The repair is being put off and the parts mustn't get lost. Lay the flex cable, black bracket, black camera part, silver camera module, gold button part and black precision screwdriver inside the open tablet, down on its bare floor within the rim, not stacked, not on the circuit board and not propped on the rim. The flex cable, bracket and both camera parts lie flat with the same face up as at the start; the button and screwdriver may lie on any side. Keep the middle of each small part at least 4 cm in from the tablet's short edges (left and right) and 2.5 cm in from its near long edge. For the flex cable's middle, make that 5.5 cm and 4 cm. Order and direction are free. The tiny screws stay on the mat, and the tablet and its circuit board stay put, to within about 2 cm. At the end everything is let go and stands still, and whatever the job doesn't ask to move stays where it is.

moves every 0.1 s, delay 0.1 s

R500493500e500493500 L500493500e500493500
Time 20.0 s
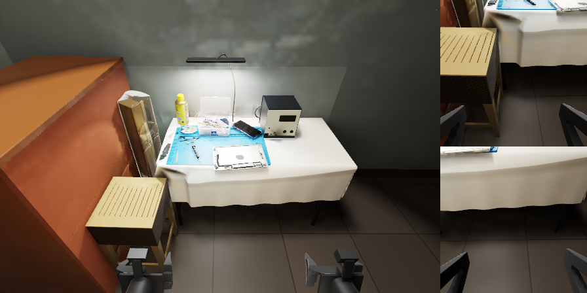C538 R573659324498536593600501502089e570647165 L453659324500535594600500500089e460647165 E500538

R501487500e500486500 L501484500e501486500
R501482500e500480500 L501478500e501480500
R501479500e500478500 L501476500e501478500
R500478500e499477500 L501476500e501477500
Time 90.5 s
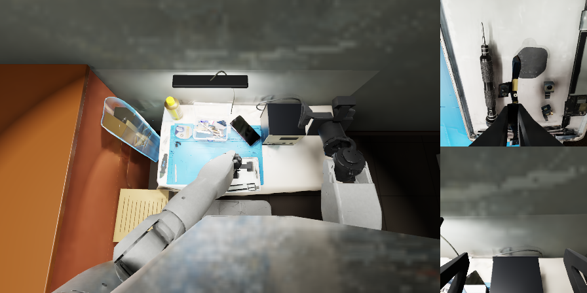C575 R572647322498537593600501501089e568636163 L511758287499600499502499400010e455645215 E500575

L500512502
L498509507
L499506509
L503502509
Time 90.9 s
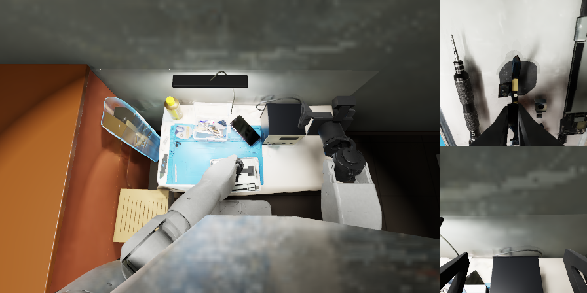C575 R572647322498537593600501501089e568636163 L511764284498600499501499400010e459645215 E500575

L504501507
L501500507501500499514
L500500507501500499513
L499499507501500500509
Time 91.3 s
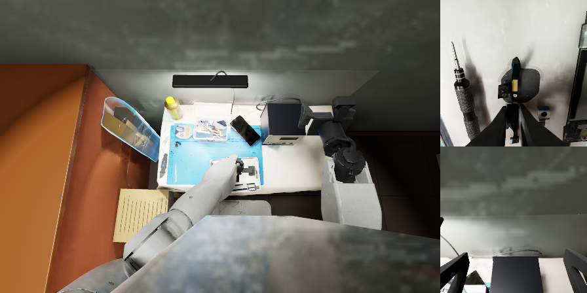C575 R572647322498537593600501501089e568636163 L512765285499600499501499400017e460645216 E500575

L500498507
L500498507
L499498507
L500498506
L500499504
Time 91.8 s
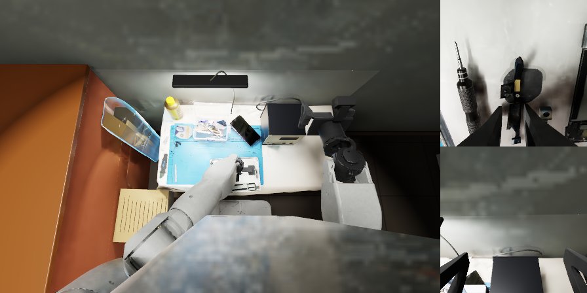C575 R572647322498537593600501501089e568636163 L512765286499600499501499400021e461645216 E500575

hold
hold
hold
hold
L500487500500503500520
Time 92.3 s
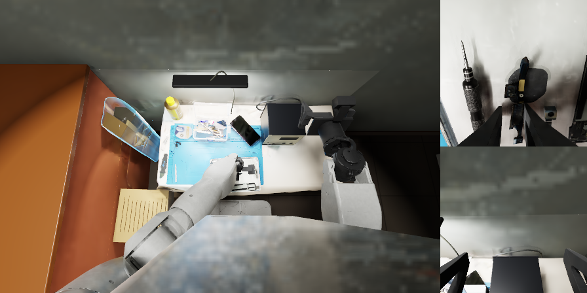C575 R572647322498537593600501501089e568636163 L512765286499600499501499400021e460645217 E500575

L500474500500506500520
L488467507501516500512
L472470512501523501500
L455484518501526501500
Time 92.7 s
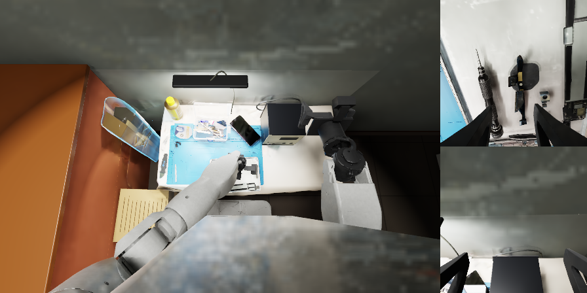C575 R572647322498537593600501501089e568636163 L514755287501600499486499401040e453645217 E500575

L446494528502525501500
L444498531502526502500
L448498528501526502500
L451499525500526501500
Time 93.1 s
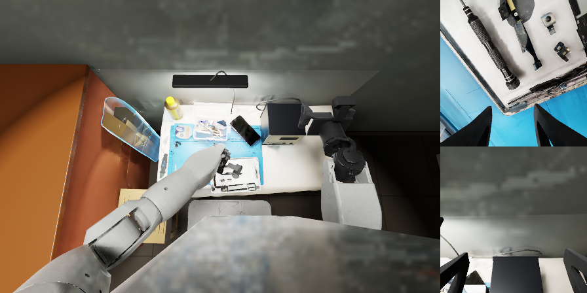C575 R572647322498537593600501501089e568636163 L496753296501600500451500413040e436642224 E500575

L450499525500526501500
L447499527501526502500
L446499527501525502500
L448499527501525502500
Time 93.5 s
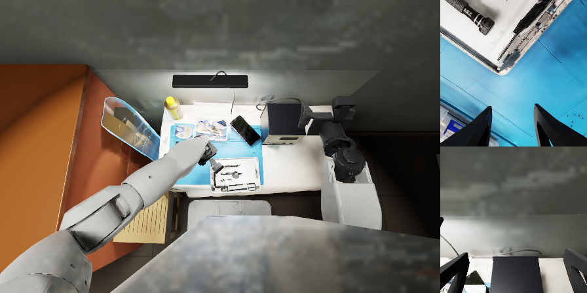C575 R572647322498537593600501501089e568636163 L480753304501600499422501437040e425637233 E500575

L449498526501526501500
L449498526501526501500
L447497527501525502500
L447499528501525502500
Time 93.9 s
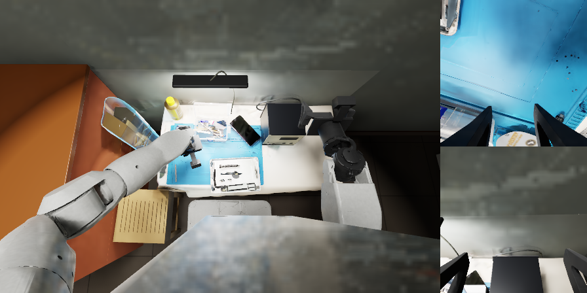C575 R572647322498537593600501501089e568636163 L464753312502600500404502471040e416631242 E500575

L449500528500525502500
L462508523500522502500
L476515519501519502500
L490516511500510501500
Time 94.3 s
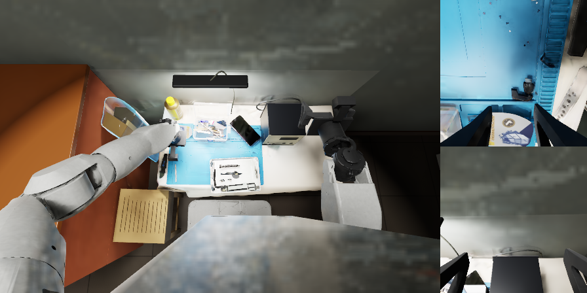C575 R572647322498537593600501501089e568636163 L447756321500600501400500504040e413625251 E500575

L503514506500503500500
L508512501
L505510501
L500507501
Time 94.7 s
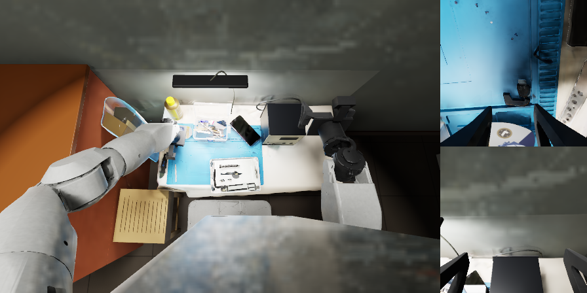C575 R572647322498537593600501501089e568636163 L447762323500600500401500510040e419626255 E500575

L498504502
L498502502
hold
hold
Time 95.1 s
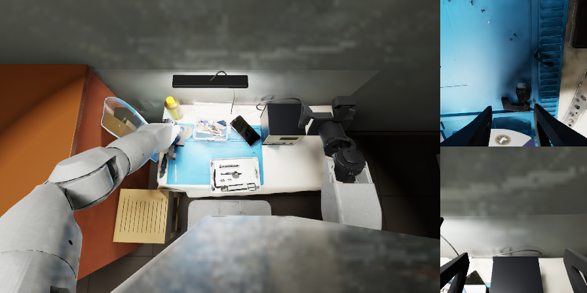C575 R572647322498537593600501501089e568636163 L447763323500600500400500510040e422627256 E500575

hold
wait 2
L498502501
L497504501
L498504501
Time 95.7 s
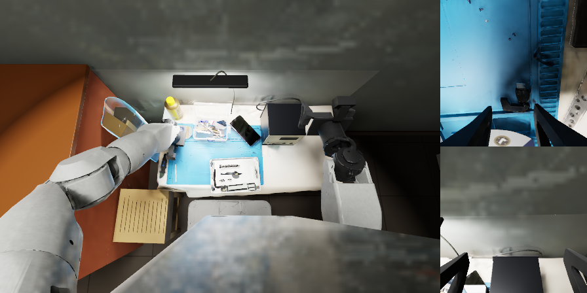C575 R572647322498537593600501501089e568636163 L446764323500600500401500510040e422627256 E500575

L500503501
L501503501
L501503500
L500503500
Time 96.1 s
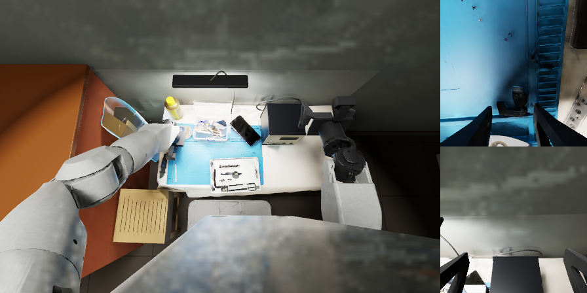C575 R572647322498537593600501501089e568636163 L446766324500600500400500510040e425628257 E500575

L500503500
L502501500
L504500501
L505499500
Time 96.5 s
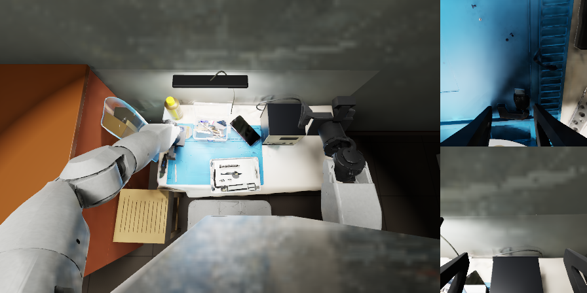C575 R572647322498537593600501501089e568636163 L446767324500600500401500510040e426628257 E500575

L506499499
L507499499
L506500499
L506500499
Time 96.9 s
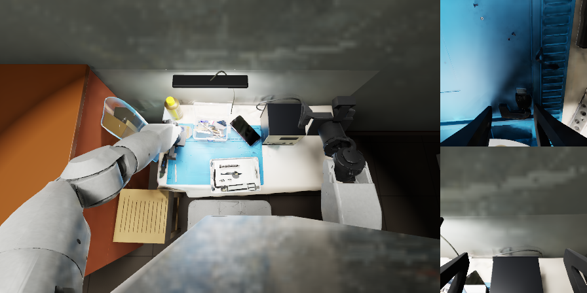C575 R572647322498537593600501501089e568636163 L447767324499600500401499510040e427628257 E500575

L504500499
L501500498
hold
Le499497503
